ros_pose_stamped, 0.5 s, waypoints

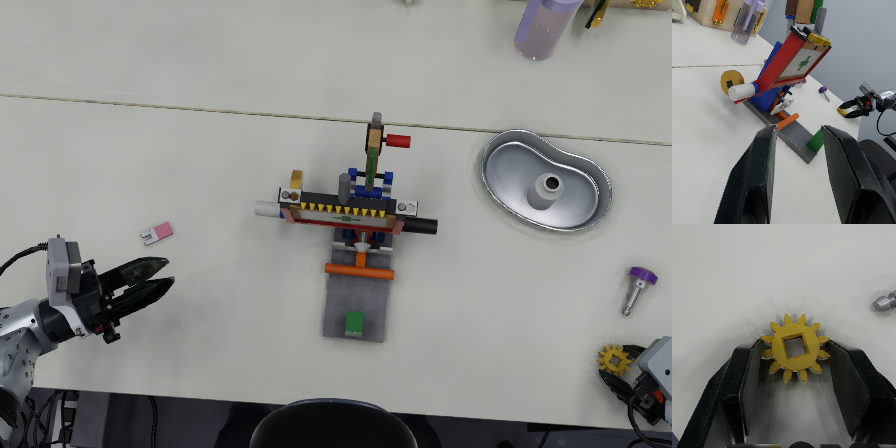R 183 -341 10, 52 52 -68, 71 -71 0, 40. L 239 202 141, 47 -88 -2, -76 -41 51, 28. Camera 68 2 925, 29 1 -96, 5 -100 0
right_pose: {position: {x: 0.1830, y: -0.3412, z: 0.0102}, orientation: {x: -0.846, y: -0.351, z: -0.371, w: 0.151}}
right_gripper: {position: 0.0400}
left_pose: {position: {x: 0.2389, y: 0.2019, z: 0.1407}, orientation: {x: 0.687, y: -0.194, z: 0.485, w: 0.505}}
left_gripper: {position: 0.0280}

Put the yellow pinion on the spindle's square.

right_pose: {position: {x: 0.1815, y: -0.3411, z: 0.0391}, orientation: {x: -0.848, y: -0.350, z: -0.368, w: 0.151}}
right_gripper: {position: 0.0000}
left_gripper: {position: 0.0282}
